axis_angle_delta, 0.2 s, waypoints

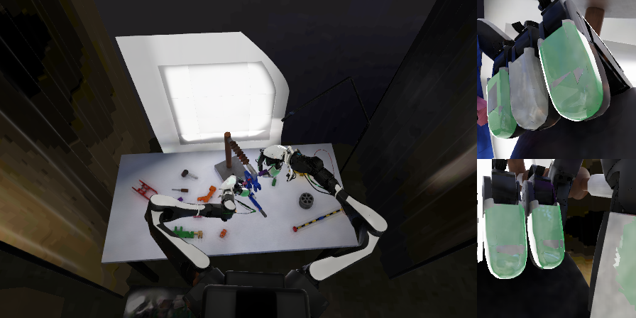R 440 -43 274, -44 79 -42, -87 -50 -2, 18, tips 45 98 72, 49 54 77, 24 79 11, 36 79 -5, 51 78 -21. L 439 15 126, 40 -85 -35, 83 50 -26, 15, tips 21 -95 66, 22 -52 69, 16 -78 7, 32 -76 -5, 50 -74 -17. Camera -192 45 1306, 56 2 -83, 3 -100 0

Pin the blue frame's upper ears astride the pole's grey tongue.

right position: -0.2 0.6 0.3; rotation: 0.86 0.25 0.44 1.0; gripper: 0.0; thumb: 0.0 0.1 0.0; index: 0.0 0.0 0.0
left rotation: -0.52 -0.85 0.05 0.8; gripper: 0.0; thumb: 0.0 0.0 0.0; index: 0.0 0.0 0.0
